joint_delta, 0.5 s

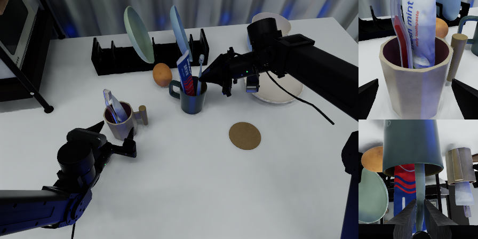R joints 8 126 107 -36 -51 138, 501 -108 148, 25 82 -51, -94 34 8, 10. L joints -20 105 33 57 -1 0, 421 147 63, 89 -35 -30, -37 -93 -1, 87. Camera 82 15 598, 54 -7 -84, -14 -99 0

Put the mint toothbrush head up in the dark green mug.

R504510465544511495490 L500559562501502503501
